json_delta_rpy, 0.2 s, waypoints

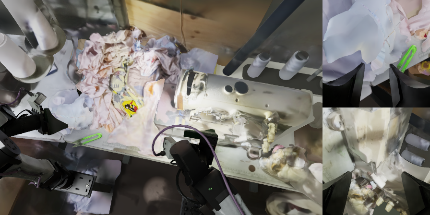R 216 -210 163, 75 -1 -66, 66 1 75, 86. L 203 363 48, 62 -53 -58, -23 -83 51, 42. Camera 7 -95 867, 39 9 -91, 21 -98 0

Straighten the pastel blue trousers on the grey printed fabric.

{"right": {"grip": 1.00}, "left": {"position": {"x": 6.5, "y": -1.5, "z": 8.0}, "rotation": {"roll": -0.3, "pitch": -1.6, "yaw": 0.7}}}
